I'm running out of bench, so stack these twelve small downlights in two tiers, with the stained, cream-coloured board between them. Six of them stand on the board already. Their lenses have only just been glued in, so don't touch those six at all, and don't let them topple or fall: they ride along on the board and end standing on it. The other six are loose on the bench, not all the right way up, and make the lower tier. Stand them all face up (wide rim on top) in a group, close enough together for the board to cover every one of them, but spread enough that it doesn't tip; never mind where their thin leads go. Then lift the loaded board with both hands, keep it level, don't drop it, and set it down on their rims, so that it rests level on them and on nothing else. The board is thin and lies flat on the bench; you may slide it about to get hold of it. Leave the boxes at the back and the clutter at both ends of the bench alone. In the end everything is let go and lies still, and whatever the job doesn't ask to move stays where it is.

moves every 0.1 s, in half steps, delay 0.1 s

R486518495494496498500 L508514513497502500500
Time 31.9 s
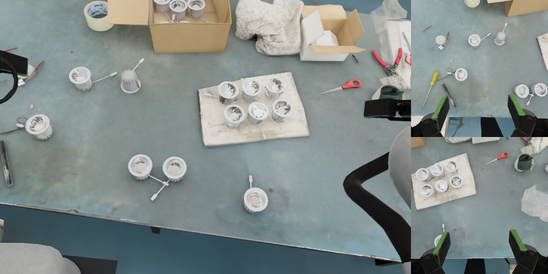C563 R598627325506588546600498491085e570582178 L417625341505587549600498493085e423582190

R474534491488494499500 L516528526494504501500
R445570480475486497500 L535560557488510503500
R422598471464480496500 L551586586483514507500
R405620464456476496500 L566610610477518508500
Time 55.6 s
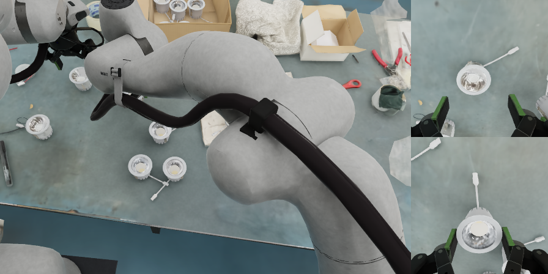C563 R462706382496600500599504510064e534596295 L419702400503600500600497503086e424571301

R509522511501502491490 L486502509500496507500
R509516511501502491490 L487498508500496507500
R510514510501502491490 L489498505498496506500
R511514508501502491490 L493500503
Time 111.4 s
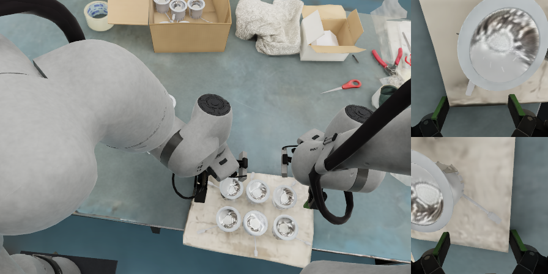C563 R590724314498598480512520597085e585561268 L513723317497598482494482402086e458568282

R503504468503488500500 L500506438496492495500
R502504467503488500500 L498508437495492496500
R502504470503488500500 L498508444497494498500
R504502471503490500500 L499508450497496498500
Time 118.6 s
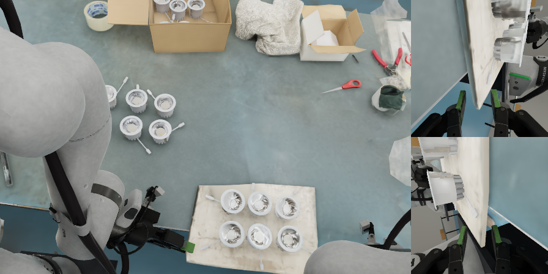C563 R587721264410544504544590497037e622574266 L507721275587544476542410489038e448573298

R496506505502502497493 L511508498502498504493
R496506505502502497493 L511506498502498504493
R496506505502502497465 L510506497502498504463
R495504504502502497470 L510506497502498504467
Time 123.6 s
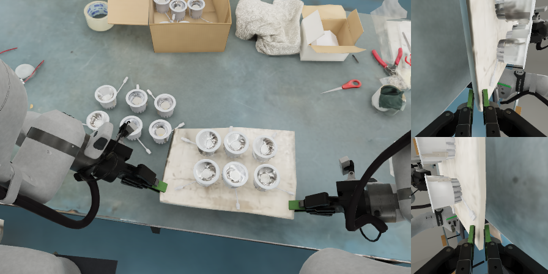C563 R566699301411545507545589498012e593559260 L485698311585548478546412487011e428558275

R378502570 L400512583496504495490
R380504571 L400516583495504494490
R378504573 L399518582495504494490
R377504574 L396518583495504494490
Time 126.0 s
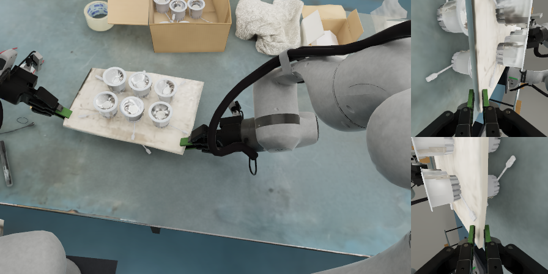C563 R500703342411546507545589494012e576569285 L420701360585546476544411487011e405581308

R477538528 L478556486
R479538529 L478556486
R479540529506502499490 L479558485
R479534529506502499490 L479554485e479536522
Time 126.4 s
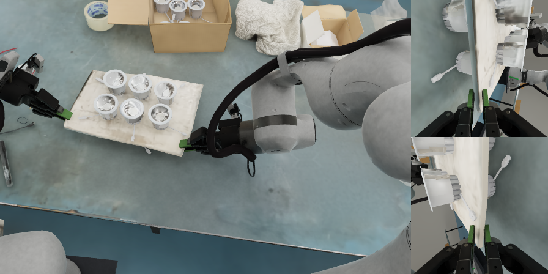C563 R500706342411545507545589494012e576571288 L420704360585546475544411487011e404583310

R482530529506502499490 L479550485e480532520
R483522530506502499525 L479542485501502498527
R483516530506502499525 L477536484501502498527
R485512528506502499525 L477534484500502500527
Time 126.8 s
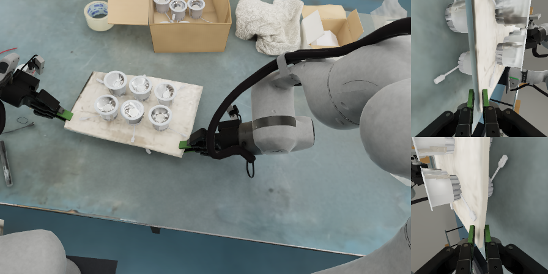C563 R499707342411545507545589494017e576572289 L420705361586545475543411487012e403584310

R489510529504504498516 L471532482500502500524
R514512525504504498507 L449532485500502500515
R535514523501506498500 L428532487500500500507
R563512518501506498500 L401530490
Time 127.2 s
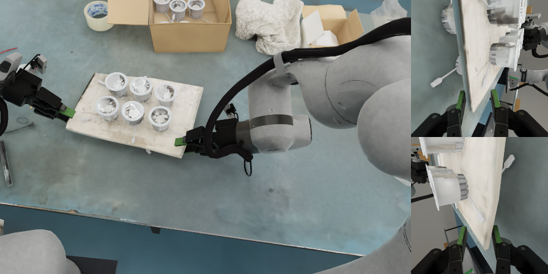C563 R498707343411545506545589496037e576572289 L421704361586545475543411487038e403584310

R588510512 L379532489
R597470506503504500540 L370504485498502503540
R598434501503502500540 L373478485496504502540
R580412499501502498540 L391464483495504504540
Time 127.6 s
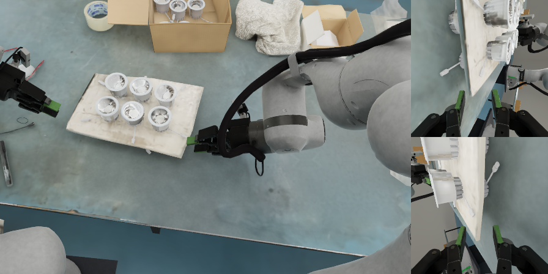C563 R509704343411544508544590496049e578569285 L409697363587544477541410486049e399584309

R564404497500502497535 L407460482494504505537
R541432498498504496526 L431484480495504506528
R527464497498504496518 L446512476495504506519
R520492500496502495509 L456534473494502505511
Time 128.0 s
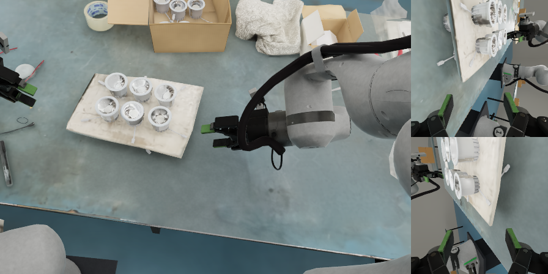C563 R515692343411544508544590498080e579563275 L403687364587544476541410485079e398583307

R516506502 L459546471492502504500
R514512508 L459548471492502504500
R513512509 L459548471494502505500
R513512512 L465544477
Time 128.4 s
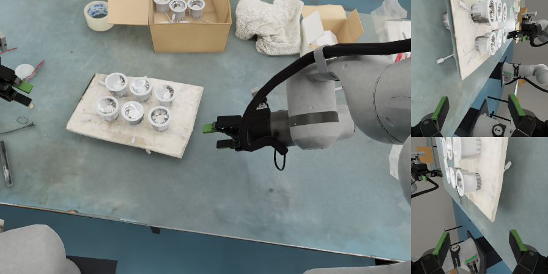C563 R516691342411545508545589497085e578562271 L401688363586545475543411486086e397583307

R511510513 L475536487
R506510512 L487524498
R502508511 L493512503
R499508509 L498502506
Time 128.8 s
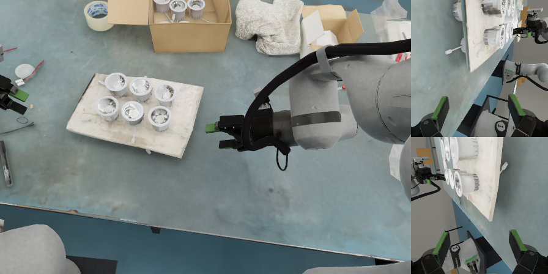C563 R517691342411546508545589496085e578562272 L398692360586545474543411488086e396585308

R499506509 L499498504
R498504506 L502496501
R498502503 L503496500
L504498498
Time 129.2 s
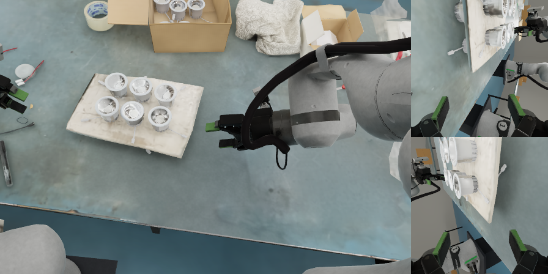C563 R517692343411546508545589495085e579562273 L397693361585545474543411487086e396585309

L504498498
L504498498
L504498498
L504498498
L504498498
L504498498
L502498497
L502498497
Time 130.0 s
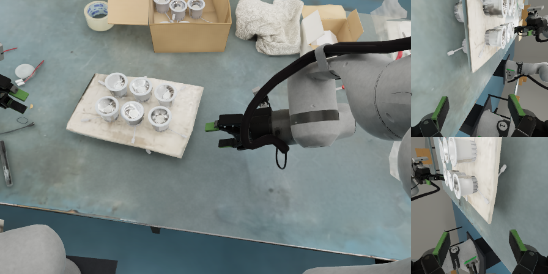C563 R517692343412546508546589496085e579562273 L397693361585545474543411487086e396585309

L502498497
L502498497
hold
hold
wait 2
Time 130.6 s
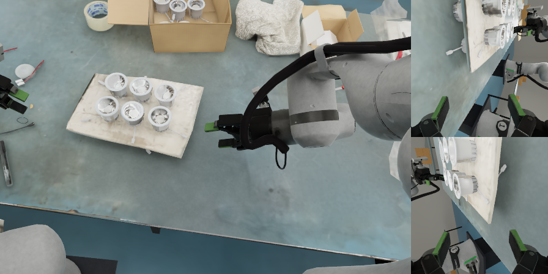C563 R517692343412546508546589496085e579562273 L398692361585545474543411487086e396585308

hold
hold
hold
hold
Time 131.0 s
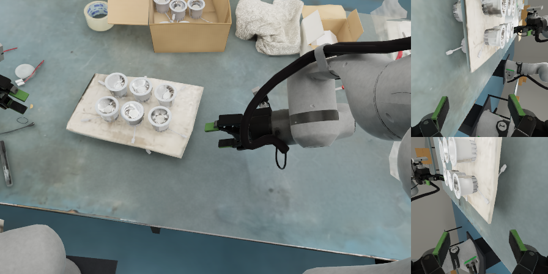C563 R517692343412546508546589496085e579562273 L398692361585545474543411487086e396585308

hold
hold
hold
hold
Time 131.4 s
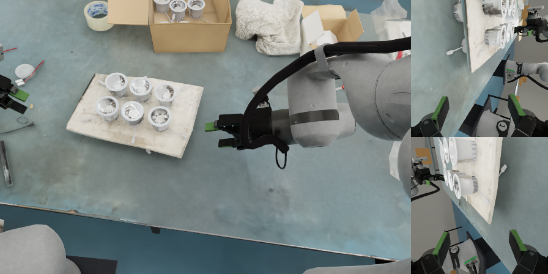C563 R517692343412546508546589496085e579562273 L398692361585546474544411487086e396585308

hold
hold
hold
hold
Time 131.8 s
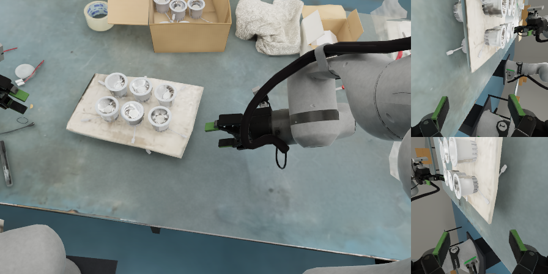C563 R517692343412546508546589496085e579562273 L398692361585546474544411487086e396585308

done
